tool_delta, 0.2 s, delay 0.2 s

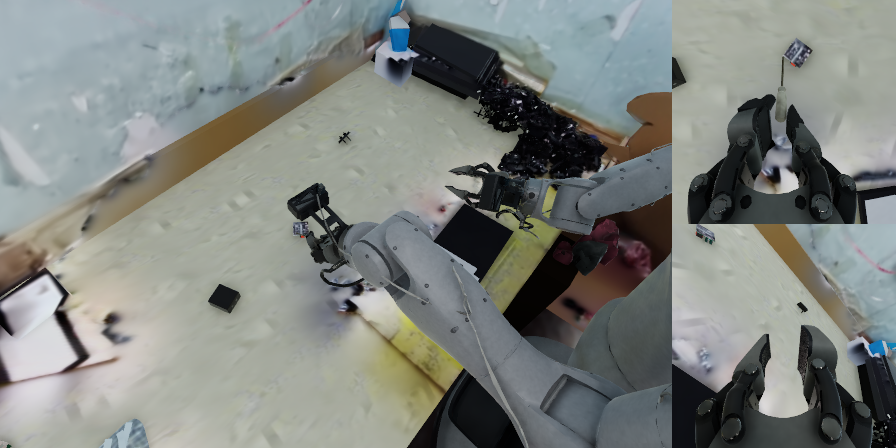R 252 628 570, -90 13 41, 22 -66 71, 29. L -31 649 419, -45 73 51, 75 0 66, 10. Camera 754, 0 81 58, 100 0 0

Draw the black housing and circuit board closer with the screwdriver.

R500500500500500500501 L498527498497499503490
